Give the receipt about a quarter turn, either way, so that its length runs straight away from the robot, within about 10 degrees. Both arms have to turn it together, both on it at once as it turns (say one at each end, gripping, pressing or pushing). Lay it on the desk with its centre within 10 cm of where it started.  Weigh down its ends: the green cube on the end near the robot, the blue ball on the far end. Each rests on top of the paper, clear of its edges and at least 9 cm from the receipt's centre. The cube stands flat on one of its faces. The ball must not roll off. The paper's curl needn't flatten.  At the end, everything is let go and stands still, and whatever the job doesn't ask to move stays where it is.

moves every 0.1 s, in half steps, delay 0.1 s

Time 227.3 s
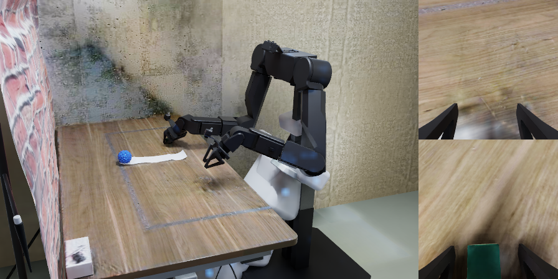C520 R445696780447574540560500580063e540675780 L494675654426567491488500599059e600664634

hold
R500500500500500500495
R500500500500500500495
R500500500500500500492
R500500500500502500492
R500500500500500500492
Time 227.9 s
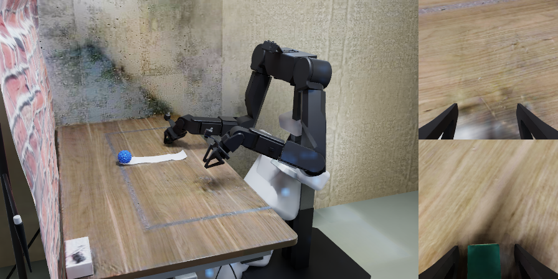C520 R445696780447574541560500580050e540675780 L494675654426567491488500599059e600664634

R501500499500500500492
R503502500500500500492
R501502499500500500492
R503502500500500500492
